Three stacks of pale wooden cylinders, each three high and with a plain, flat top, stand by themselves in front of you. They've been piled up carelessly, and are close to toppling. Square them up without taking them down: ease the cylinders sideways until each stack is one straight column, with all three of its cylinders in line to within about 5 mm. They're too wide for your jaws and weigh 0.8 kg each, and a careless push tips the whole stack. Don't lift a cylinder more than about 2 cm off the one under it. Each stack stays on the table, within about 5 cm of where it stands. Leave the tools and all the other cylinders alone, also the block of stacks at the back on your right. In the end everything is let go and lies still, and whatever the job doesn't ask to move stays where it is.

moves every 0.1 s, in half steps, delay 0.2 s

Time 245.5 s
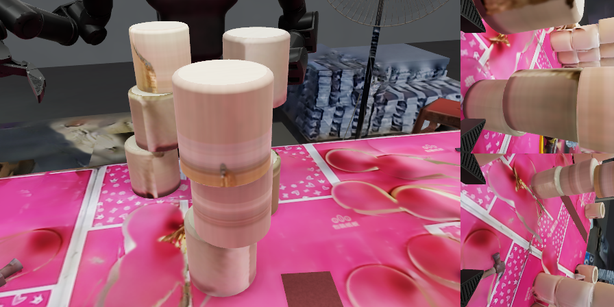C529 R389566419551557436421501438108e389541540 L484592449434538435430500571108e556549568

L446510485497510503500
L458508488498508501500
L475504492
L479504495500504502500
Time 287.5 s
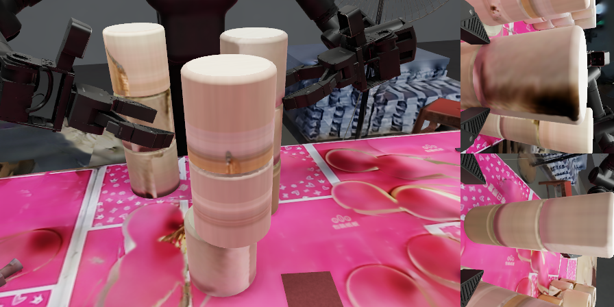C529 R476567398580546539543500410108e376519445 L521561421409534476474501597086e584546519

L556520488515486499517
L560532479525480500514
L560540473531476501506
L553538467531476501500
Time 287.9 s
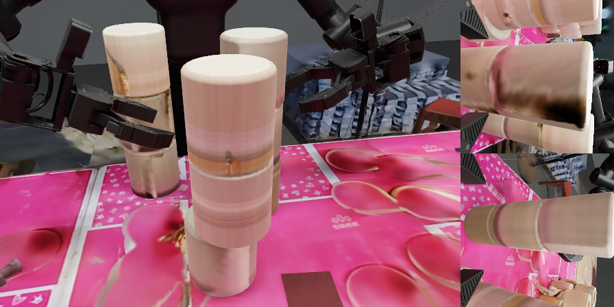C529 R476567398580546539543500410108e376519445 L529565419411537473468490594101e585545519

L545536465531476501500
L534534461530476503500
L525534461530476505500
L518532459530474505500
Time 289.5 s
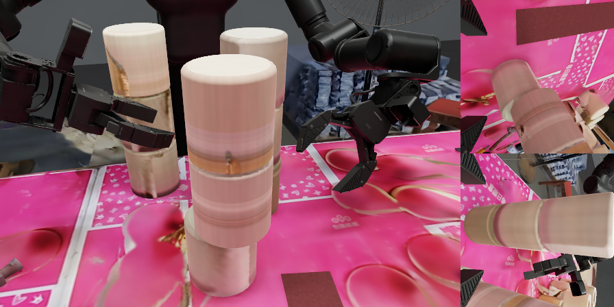C529 R476567398580546539543500410108e376519445 L537591387431557456432428514103e566548490

L485518451526470512500
L481516450524470514500e455484455
L476514451524470514500e460480460
L480522454524470512500
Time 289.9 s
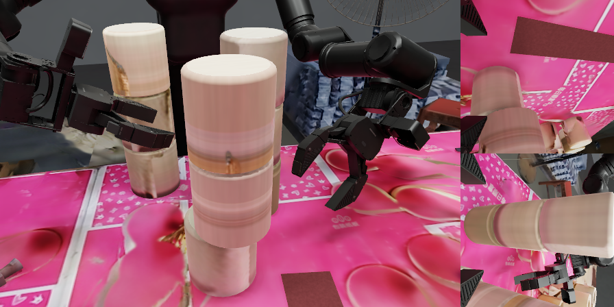C529 R476567398580546539543500410108e376519445 L532596377436561453437423487103e554546480

L468514452523470516500
L470516452524470514500
L476528462524472512500
L480522481515486506500
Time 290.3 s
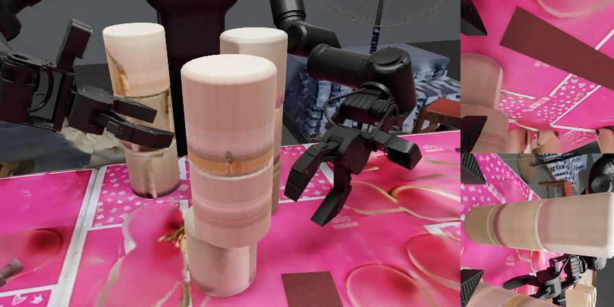C529 R476567398580546539543500410108e376519445 L528599366442564449450423460103e548542474

L483520486514490503500
L485512476513484505500
L482516481513486505500
L484518488510490502500
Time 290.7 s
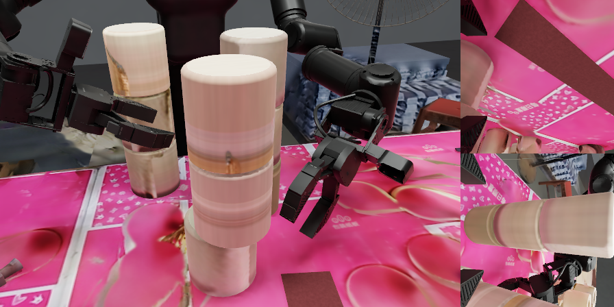C529 R476567398580546539543500410108e376519445 L524602360445566449460425447103e548541472

L491512496506496501500
L495510497506496501500
L496508493506494501500
L494508492506494501500
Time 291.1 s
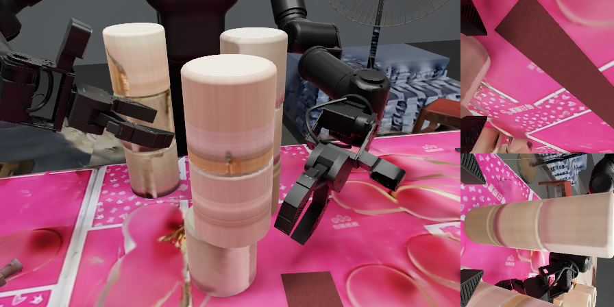C529 R476567398580546539543500410108e376519445 L521604358447567449465427441103e547540471

L493508494506496501500
L495508495506496501500
L496504493506494501500
L495506495504496501500
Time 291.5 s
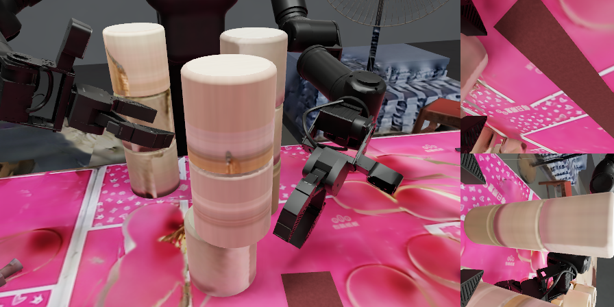C529 R476567398580546539543500410108e376519445 L520605356448568449468429438103e547539470

L496506499
L500504502
L501502502
L501502502
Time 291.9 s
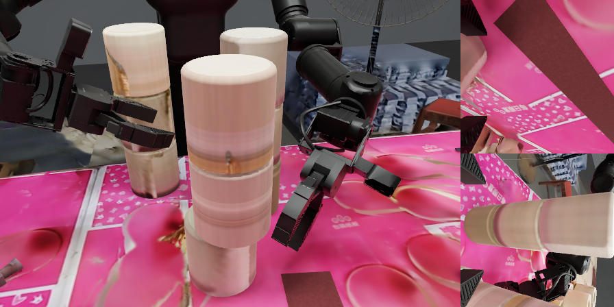C529 R476567398580546539543500410108e376519445 L519605355448568449470429436103e546538469

L501502502
L501504502
L501504502
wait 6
L484500496
L469500493
L469502499
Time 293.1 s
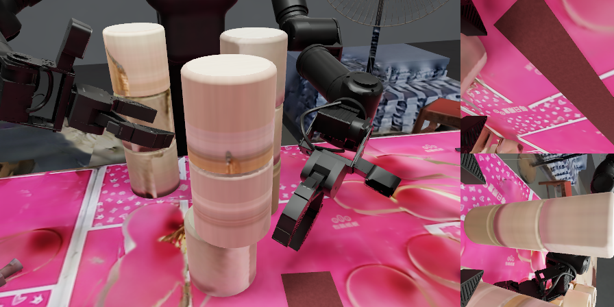C529 R476567398580546539543500410108e376519445 L519605354448568449471429436103e546538469

L477504503
L483504504
L485502505
L486502507
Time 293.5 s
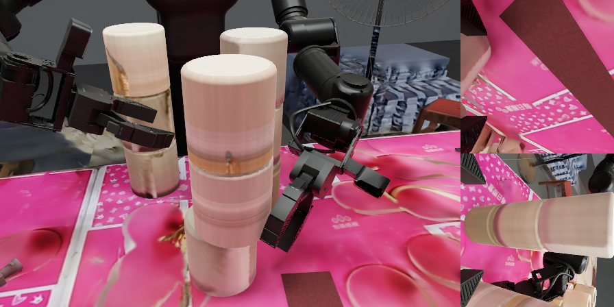C529 R476567398580546539543500410108e376519445 L514605354448569449470429436103e545539470

L483504510
L478506513
L476508515
L474508516e509514514
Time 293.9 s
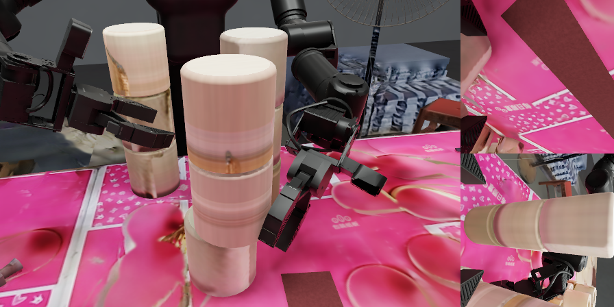C529 R476567398580546539543500410108e376519445 L514605354450569448471429436102e545542472

L471510518e513514515
L473512520501506496500
L468510521502506499500
L473510518
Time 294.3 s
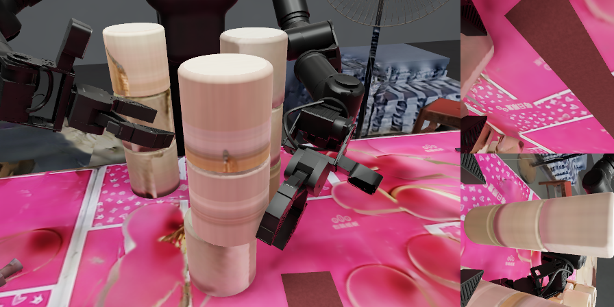C529 R476567398580546539543500410108e376519445 L513605355450568447471429436103e546544474

L473510518
L471508520e511510513
L471508518e516506512
L475510519501506496500
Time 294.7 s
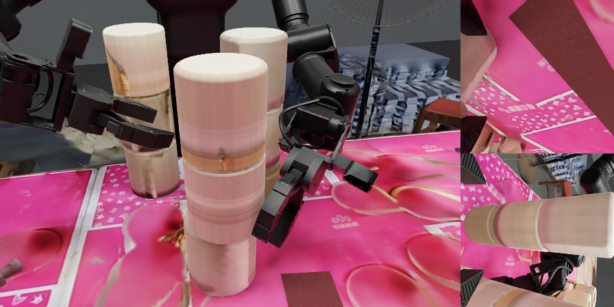C529 R476567398580546539543500410108e376519445 L511605357449568447473429435103e546545476

L473510518502506499500
L474510516502506500500
L478510515
L478510515
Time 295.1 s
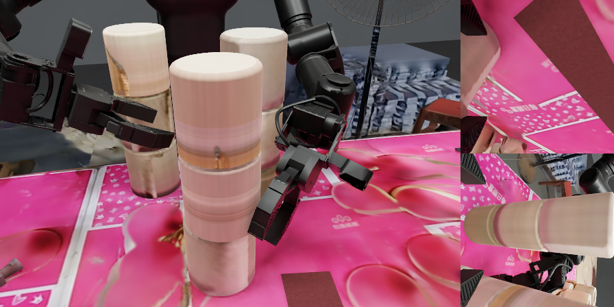C529 R476567398580546539543500410108e376519445 L510605358450569447471429435103e548546478

L478510513
L478510513
L480510514
L480510514
L478510513
L478508517
L475508521
L475508521
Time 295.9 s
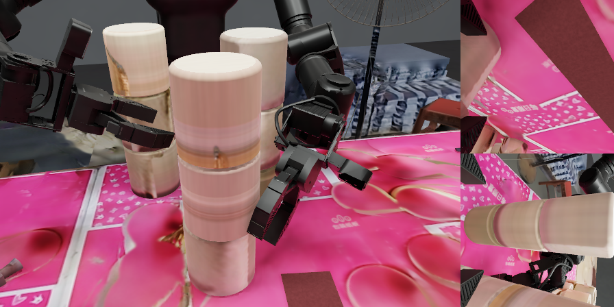C529 R476567398580546539543500410108e376519445 L510605358450569447471429436103e548547478

L477508521
L480508516e512504509
L483508512e514500503
L485508511
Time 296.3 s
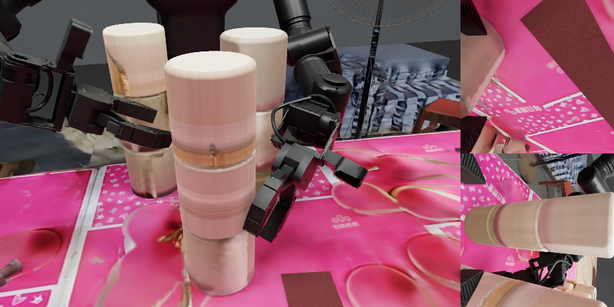C529 R476567398580546539543500410108e376519445 L508605360449568447472429435103e548548480

L483508510
L483508510
L483508510
L483508510
L483508510
L499504504
L515500495
L539494493502502500505
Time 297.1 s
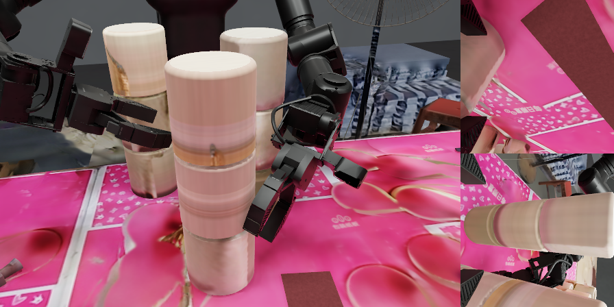C529 R476567398580546539543500410108e376519445 L509605360449569448471429436103e551547479

L556486490500500500505
L562462508
L561440528
L557430538e558516552
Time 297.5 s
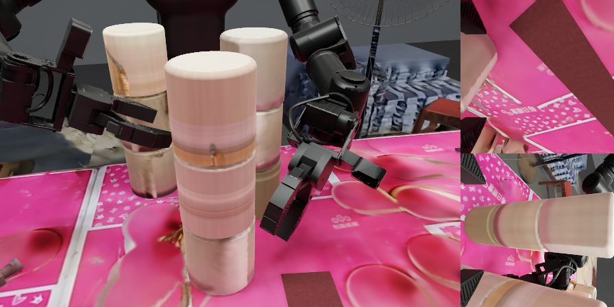C529 R476567398580546539543500410108e376519445 L518602360449569450469430435107e556545479

L554432541e556510552
L542446539
L534454530
L519474517
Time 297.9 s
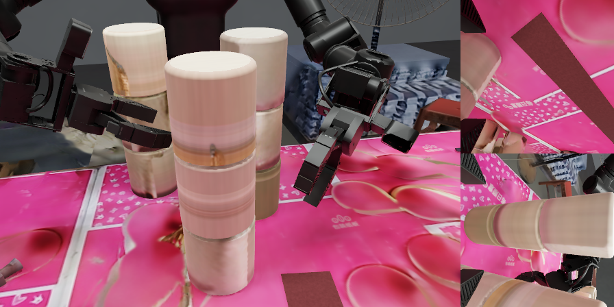C529 R476567398580546539543500410108e376519445 L530588368448569449470430435108e565547487

L505492505
L493502503
L496502501
L496500501
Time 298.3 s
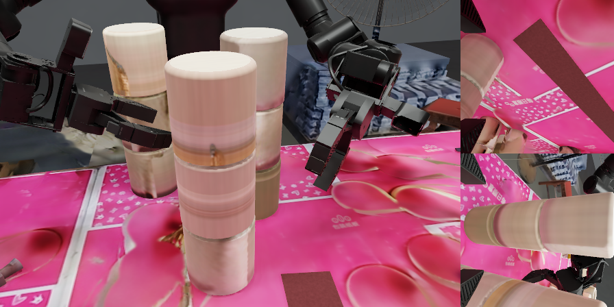C529 R476567398580546539543500410108e376519445 L533585370449569449470430436108e567547490

L496500501
hold
hold
hold
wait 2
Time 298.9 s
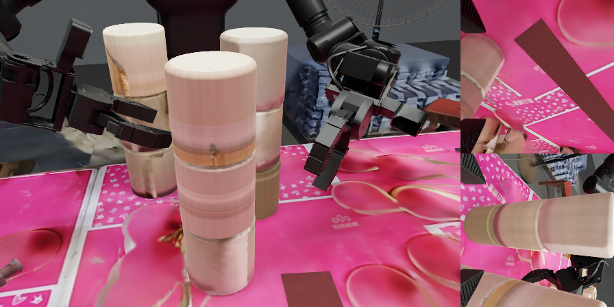C529 R476567398580546539543500410108e376519445 L532585370448569449470430436108e567547490

hold
hold
hold
hold
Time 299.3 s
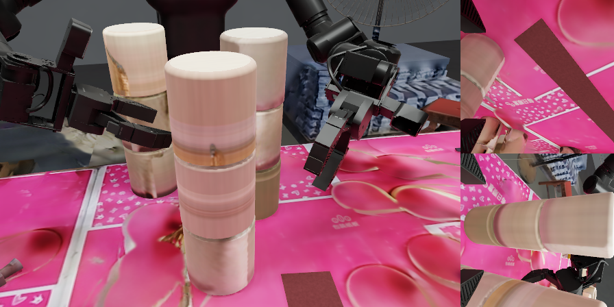C529 R476567398580546539543500410108e376519445 L532585370448569449470430436108e567547490

hold
hold
hold
hold
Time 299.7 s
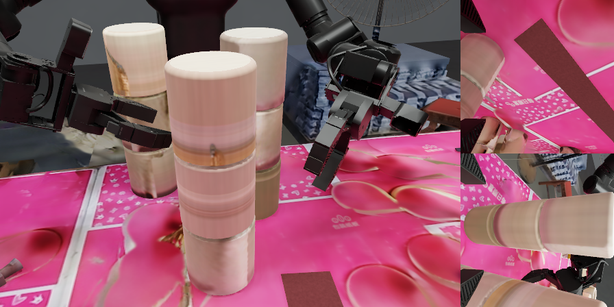C529 R476567398580546539543500410108e376519445 L532585370448569449470430436108e567547490

hold
hold
hold
hold
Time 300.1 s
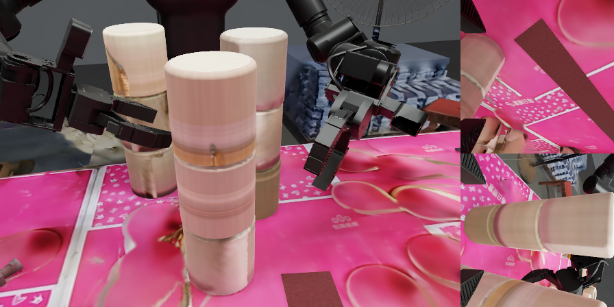C529 R476567398580546539543500410108e376519445 L532585370448569449470430436108e567547490

done
